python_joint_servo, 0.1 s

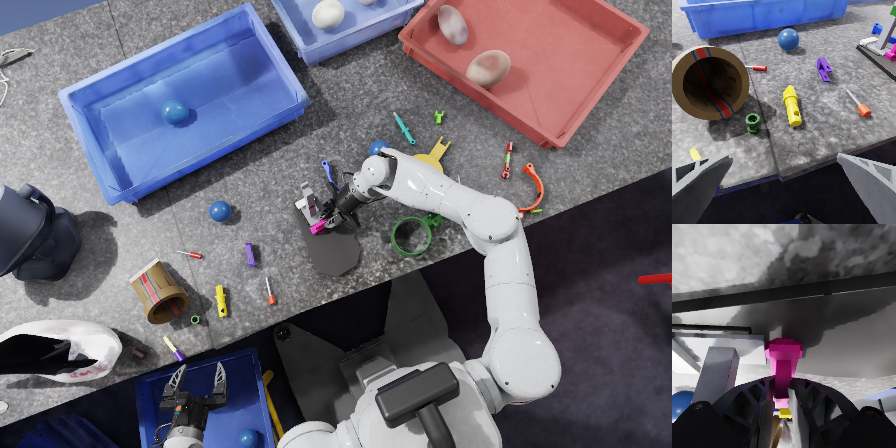R joints -15 -62 -14 -57 -130 4 -58, 485 -18 54, -9 71 -70, -99 -12 0, 11. L joints 134 -73 -149 -120 -13 29 -68, 249 410 126, 75 -31 -59, -36 -93 2, 79. Camera 191 77 1257, 22 -10 -97, -41 -91 0
right.servo_j([-0.258, -1.079, -0.239, -0.990, -2.263, 0.072, -1.011])
right.gripper.move(0.011)
left.servo_j([2.334, -1.279, -2.604, -2.101, -0.221, 0.499, -1.194])
left.gripper.move(0.079)

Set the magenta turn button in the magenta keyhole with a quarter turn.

right.servo_j([-0.264, -1.082, -0.240, -0.983, -2.264, 0.078, -1.009])
right.gripper.move(0.000)
